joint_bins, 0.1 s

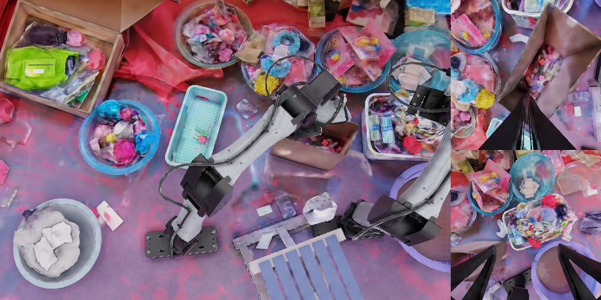R joints -39 78 98 -84 -7 -11, 233 -399 304, 42 -18 -89, -43 -90 -2, 98. L joints -53 109 110 -68 2 33, 262 -120 208, 20 -32 -92, -98 -9 -18, 9. Camera -104 140 1178, 30 -4 -95, -9 -100 1

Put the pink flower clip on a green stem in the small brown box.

128 128 128 128 128 128 255 132 125 130 122 129 133 46
